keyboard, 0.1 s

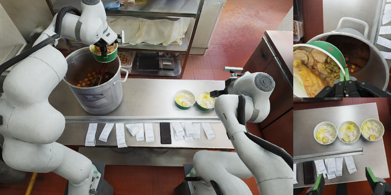R 410 734 524, 2 89 46, 100 -3 1, 87. L -221 658 741, -5 98 20, 18 21 -96, 4. Camera 1129, 1 82 57, 100 -2 0

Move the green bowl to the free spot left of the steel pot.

L> a15 x4
